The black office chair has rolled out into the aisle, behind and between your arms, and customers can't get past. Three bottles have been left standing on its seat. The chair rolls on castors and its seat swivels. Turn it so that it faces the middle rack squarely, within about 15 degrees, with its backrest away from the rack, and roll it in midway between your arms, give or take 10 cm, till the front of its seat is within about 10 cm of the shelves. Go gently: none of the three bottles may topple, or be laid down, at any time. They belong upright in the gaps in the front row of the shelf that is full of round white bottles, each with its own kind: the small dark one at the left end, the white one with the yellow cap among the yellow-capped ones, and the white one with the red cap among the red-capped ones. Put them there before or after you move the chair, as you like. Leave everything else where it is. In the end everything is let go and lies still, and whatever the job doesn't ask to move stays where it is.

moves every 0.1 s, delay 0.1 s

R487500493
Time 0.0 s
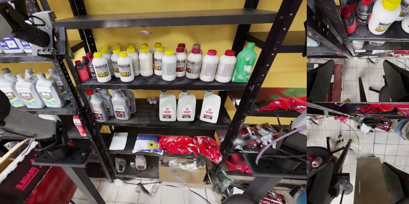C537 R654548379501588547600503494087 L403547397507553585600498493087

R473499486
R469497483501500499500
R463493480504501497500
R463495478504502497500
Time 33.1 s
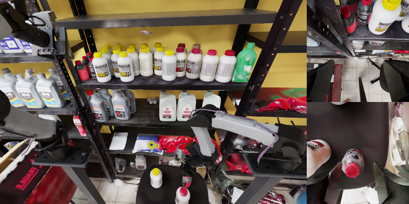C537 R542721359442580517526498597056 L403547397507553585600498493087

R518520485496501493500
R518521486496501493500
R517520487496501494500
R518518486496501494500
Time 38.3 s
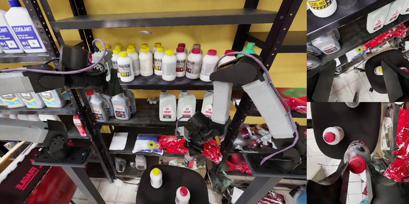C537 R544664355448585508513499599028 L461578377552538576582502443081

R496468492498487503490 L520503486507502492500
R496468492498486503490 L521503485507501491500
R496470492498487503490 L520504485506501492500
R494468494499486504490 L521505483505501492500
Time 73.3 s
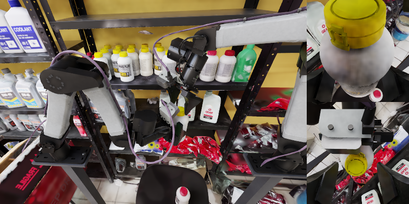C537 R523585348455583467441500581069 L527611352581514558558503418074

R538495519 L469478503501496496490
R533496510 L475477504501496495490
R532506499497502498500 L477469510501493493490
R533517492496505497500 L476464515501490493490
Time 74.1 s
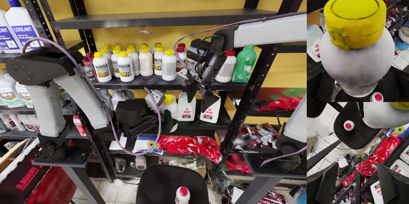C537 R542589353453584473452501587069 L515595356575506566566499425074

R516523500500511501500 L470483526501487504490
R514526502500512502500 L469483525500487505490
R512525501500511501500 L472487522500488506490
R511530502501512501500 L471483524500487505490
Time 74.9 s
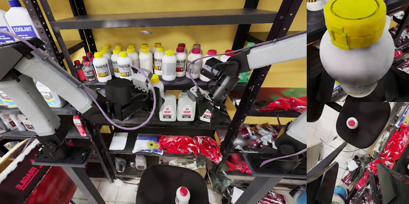C537 R552605350448583480469503595069 L502582370558506581581501442074

R501533507503508500500 L481477525500488501490
R500535508503508500500 L479476529500488501490
R497537509503508500500 L478477531500488501490
R499537507501507499500 L480481528500489502490
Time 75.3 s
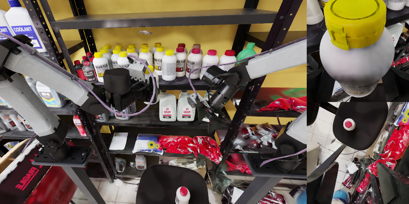C537 R552614350445582484474501597069 L496575379548506587587501452074

R498539506501507498500 L480482531500489501490
R496539508502506499500 L480484533500489501490
R497535506502506499500 L482487530500491501490
R496537505501505498500 L483489533500491501490
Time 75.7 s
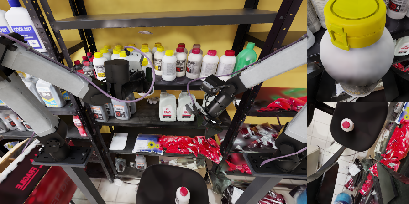C537 R551625351445583486479502598069 L489572390536506593593501463074

R493537504502505499500 L486491534500493501490
R494534503502504499500 L490492530500494501490
R496537501502504499500 L491497533500495502490
R494537503502504499500 L494502535499495503490
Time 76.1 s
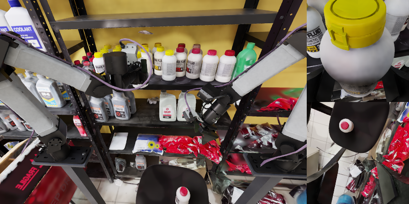C537 R549633352445583488481502598069 L483568400526504596597499474074

R495534502502504499500 L497505530499497503490
R495538500502504499500 L499502520
R494541500502504499500 L504499507
R494547498502505499500 L507497502500503501490
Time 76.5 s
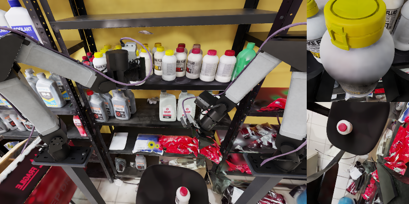C537 R547643351445583489483502599069 L480570408520506598598501480074

R494550496502505499500 L508497501500503501490
R493548496503505500500 L508497501
R491547496504505501500 L507497501
R494533499504504501500 L505499501
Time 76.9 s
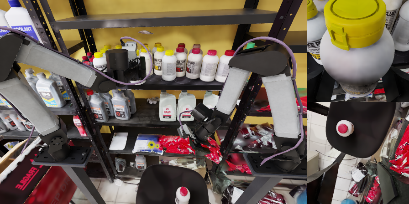C537 R546659348447584488485504599069 L481569408522505597598501478074

R493532498504504501500 L503503501
R492534498504505502500 L501505500
R494532496503504501500 L501504500
R494535494503504500500
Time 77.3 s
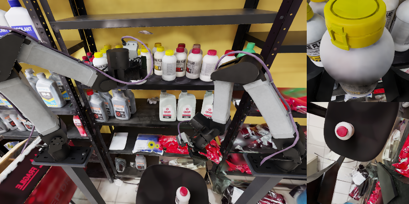C537 R545669345447584489486505599069 L482570408523506597597502477074

R489534495504504502500
R489531497504504502500
R494535491503504501500
R494535489504504501500
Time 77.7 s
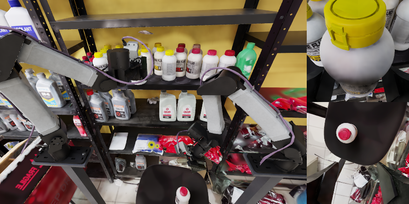C537 R543679342446584489487504599069 L482570408523507597597502477074

R494533490504504501500
R496535486503503501500
R495534488503504501500
R495535488503504501500
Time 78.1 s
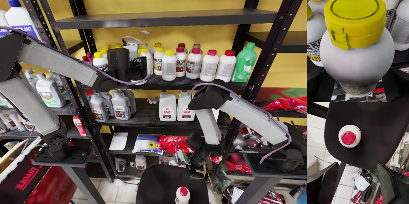C537 R540689336446584490486503599069 L482570408523506597597502477074

R499524491503504500500
R501520493503505500500
R501518495503505501500
R501521494503504501500
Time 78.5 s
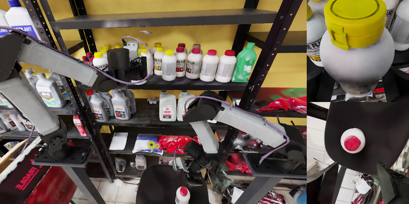C537 R538696333445583491487502599069 L482570408523506597597502477074

R505521492502504499500
R505517494502504499500
R504514496502504500500
R505513497502503500500
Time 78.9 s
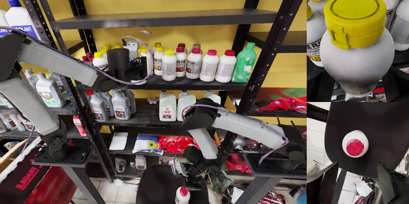C537 R538700330445583491487502599069 L482570408523506597597502477074

R507514497502503499500
R507514496502503499500
R507514496502503499500
R508511497502503499500
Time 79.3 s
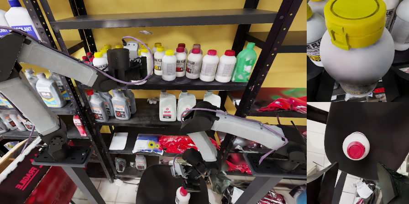C537 R537702329445583491487502599069 L482570408523506597597502477074

R509508499502503499500
R509507500502503499500
R509506500502503499500
R509507499502502498500
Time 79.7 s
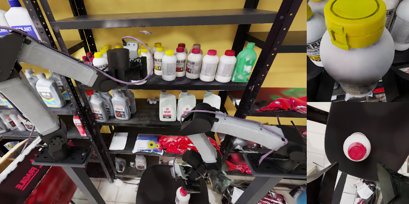C537 R537703329444583491487502599069 L482570408523506597597502477074

R509507499502502498500
R508506499
R505503500
hold
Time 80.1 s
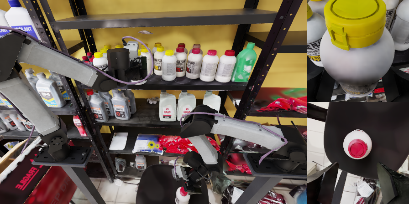C537 R539705329446584493489501599069 L482570408523506597597502477074

hold
hold
hold
hold
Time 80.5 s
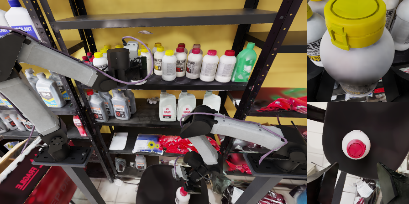C537 R539704329445583494490500599069 L482570408523506597597502477074

R496508498 L503499514499500499490
R491516496 L506499528
R490523496 L509500537
R493523495 L508503536497501500490
R500517497499501497500 L508505522497503500490
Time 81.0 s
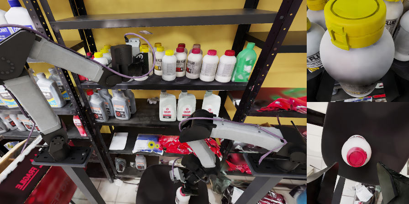C537 R534710328443582494488499599069 L483568418520506598598501479074

R504516497499501496500 L509505517498503500490
R506516498498501496500 L508508515498503500490
R506516497498501496500 L507509515498503501490
R508515497498501495500 L504511513
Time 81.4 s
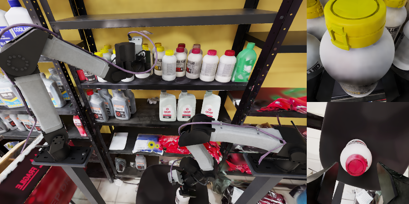C537 R532713328442581495489498599069 L486569424522507597598502478074

R509513497498501495500 L503510509
R508512497499500496500 L504509506
R509510497499500496500 L504507505
R509510497499500496500 L503505504
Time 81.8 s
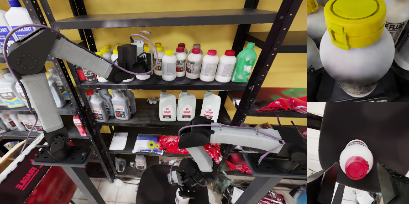C537 R533716328443582495489499599069 L486574426523510597597503477074

R507509498499500496500 L502504504501501497490
R506510499499500496500 L501503503502500496490
R506509498499500496500 L501502503502500496490
R508507498499500496500 L500500502502500496490
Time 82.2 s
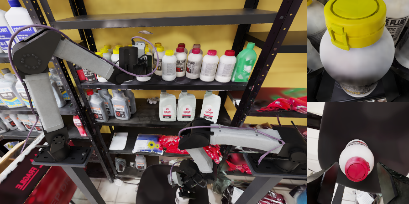C537 R532718328442581495489499599069 L486575427523511597597504477074

R510506497499500495500 L500499501502500497490
R509505498498500496500 L499499501502500497490
R509505497498500496500 L499500501501500497490
R509505497498500496500 L499500501501500497490
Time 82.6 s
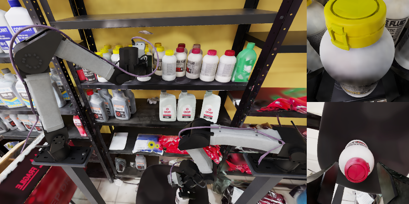C537 R533718328443582495489499599069 L487575427523510597597503477074

R508504498499500496500
R506503499499500497500 L499503500
R503502500 L499505499
L499506498
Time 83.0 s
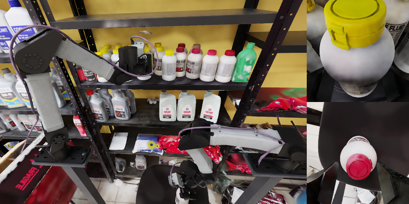C537 R535719327446584494489500599069 L487574428523507597597501477074

L499506498
L499505498
L500503499
hold
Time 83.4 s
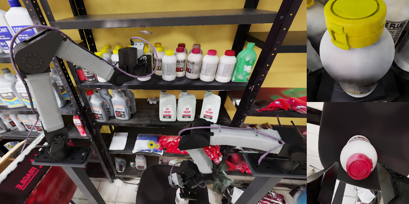C537 R535719327446584494489500599069 L486575427523508597597501477074

hold
hold
R499499500500500501460 L500507500
R499499499500500501460 L499513501
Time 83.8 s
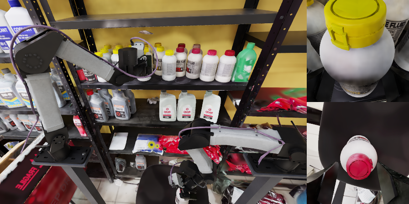C537 R535719327446584494489500599054 L486575427523508597597501477074

R499499499500500501460 L499516501
R500500499499500500460 L499515502
R500500499499500500460 L500505502
R500500499499500500460 L500505501
